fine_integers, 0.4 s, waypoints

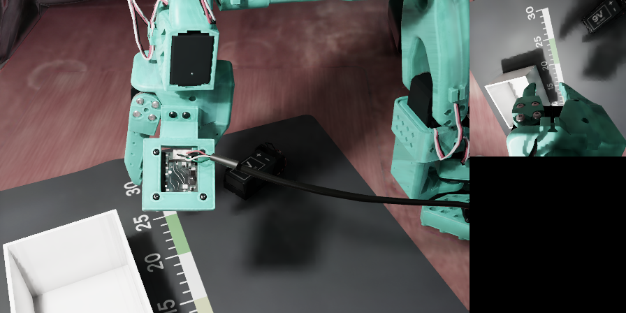R 230 73 98, 16 4 -99, -97 -15 -17, 30. Camera 133 395 370, 10 -78 -62, -99 -8 -7
22992,7317,9758,-22822,19551,-1516,3042

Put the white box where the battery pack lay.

25553,12605,9781,-24608,16193,-1999,2680
